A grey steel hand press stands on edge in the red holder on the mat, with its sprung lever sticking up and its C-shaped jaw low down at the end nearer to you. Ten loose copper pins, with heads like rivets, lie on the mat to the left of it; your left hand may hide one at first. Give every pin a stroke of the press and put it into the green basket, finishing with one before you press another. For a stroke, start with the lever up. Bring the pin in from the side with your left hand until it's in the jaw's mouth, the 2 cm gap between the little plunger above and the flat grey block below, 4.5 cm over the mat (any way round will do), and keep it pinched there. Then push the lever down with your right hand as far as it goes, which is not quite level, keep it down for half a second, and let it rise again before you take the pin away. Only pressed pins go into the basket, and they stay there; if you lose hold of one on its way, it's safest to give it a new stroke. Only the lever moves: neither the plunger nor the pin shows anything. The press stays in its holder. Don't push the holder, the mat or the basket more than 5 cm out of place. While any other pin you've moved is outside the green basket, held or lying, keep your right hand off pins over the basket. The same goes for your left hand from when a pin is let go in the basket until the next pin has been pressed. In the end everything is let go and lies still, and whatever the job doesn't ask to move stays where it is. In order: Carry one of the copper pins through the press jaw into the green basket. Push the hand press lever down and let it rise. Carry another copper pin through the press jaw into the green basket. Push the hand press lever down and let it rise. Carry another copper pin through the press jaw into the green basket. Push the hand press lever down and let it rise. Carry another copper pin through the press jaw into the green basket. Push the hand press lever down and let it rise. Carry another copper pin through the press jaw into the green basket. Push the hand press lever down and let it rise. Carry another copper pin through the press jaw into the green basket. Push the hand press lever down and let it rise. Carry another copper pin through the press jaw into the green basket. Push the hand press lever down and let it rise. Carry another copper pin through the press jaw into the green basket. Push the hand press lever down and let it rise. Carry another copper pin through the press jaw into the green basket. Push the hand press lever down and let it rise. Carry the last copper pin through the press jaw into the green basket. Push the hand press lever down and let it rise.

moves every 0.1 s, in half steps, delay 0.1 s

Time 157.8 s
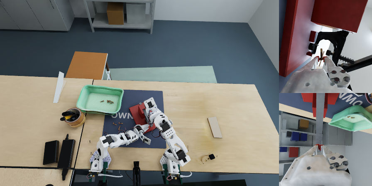C560 R508671325457548577587498550000 L518705316584520551495595470008

R490552532494504496500
R495556522490502496500
R499552514490502494500
R500550510490502494500
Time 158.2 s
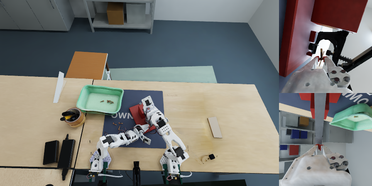C560 R506676331456544578587498550000 L518705316584520551495595470008

R500546508490502494500
R502544506488502493500
R502542506488502493500
R502540506490502494500
